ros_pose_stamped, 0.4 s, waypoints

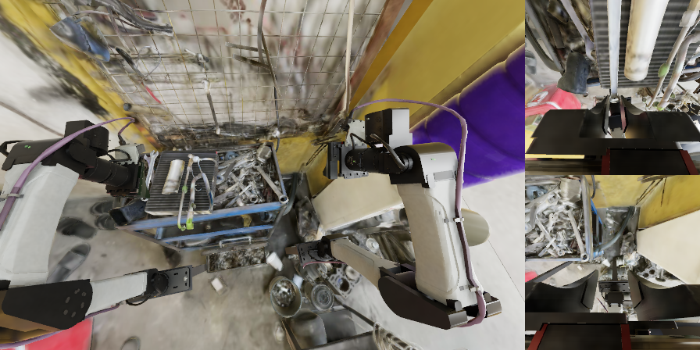R 231 -311 284, 51 -1 -86, -5 -100 -2, 59. L 272 299 198, 15 -14 -98, -14 -98 12, 21. Camera 50 -6 731, 40 -15 -90, -17 -98 8
right_pose: {position: {x: 0.2314, y: -0.3107, z: 0.2842}, orientation: {x: -0.964, y: 0.024, z: -0.266, w: 0.002}}
right_gripper: {position: 0.0592}
left_pose: {position: {x: 0.2716, y: 0.2993, z: 0.1980}, orientation: {x: 0.992, y: -0.065, z: 0.081, w: 0.067}}
left_gripper: {position: 0.0211}

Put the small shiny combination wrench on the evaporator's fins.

right_pose: {position: {x: 0.2314, y: -0.3106, z: 0.2840}, orientation: {x: -0.964, y: 0.024, z: -0.266, w: 0.001}}
right_gripper: {position: 0.0596}
left_pose: {position: {x: 0.2743, y: 0.2955, z: 0.1910}, orientation: {x: 0.988, y: -0.076, z: 0.105, w: 0.079}}
left_gripper: {position: 0.0105}
